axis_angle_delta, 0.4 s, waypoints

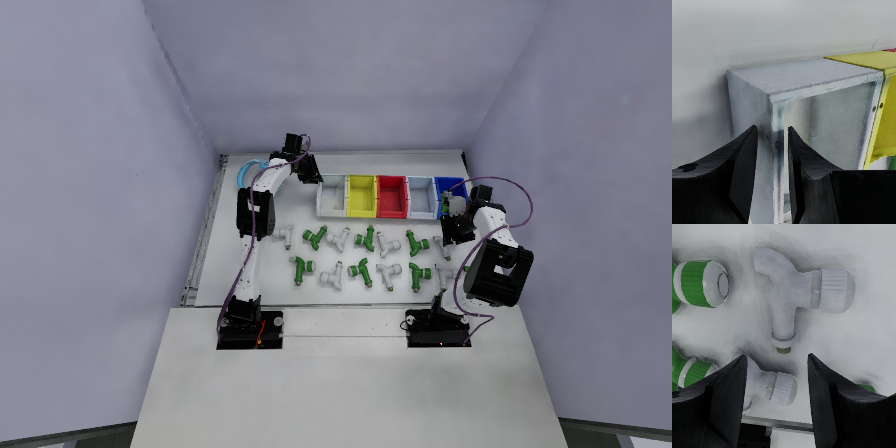R 255 -383 85, 29 8 -95, 18 -98 -3, 45. L 551 95 79, 45 -50 -74, -3 -84 54, 22. Camera -197 32 965, 52 -1 -86, -1 -100 0

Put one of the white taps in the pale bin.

right position: -0.7 -0.6 -1.5; rotation: -0.62 0.78 -0.11 1.5; gripper: 4.5
left position: 0.0 0.0 0.0; rotation: 0.26 0.69 0.67 0.5; gripper: 0.2
